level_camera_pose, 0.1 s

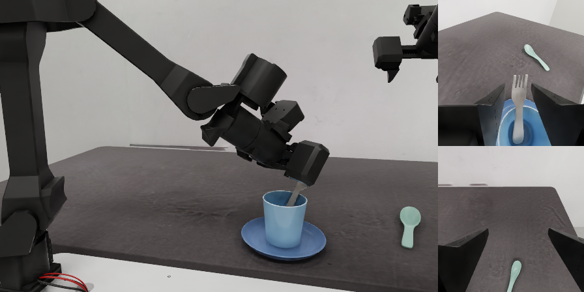R 394 -6 624, 16 63 76, 98 0 -21, 86. L 150 159 528, 74 54 40, 47 1 -88, 36. Camera 289, 0 21 98, 100 0 0
R599499406516563576598500479086 L537540382574554540547501412036

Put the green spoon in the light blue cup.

R599498406516563576598500479086
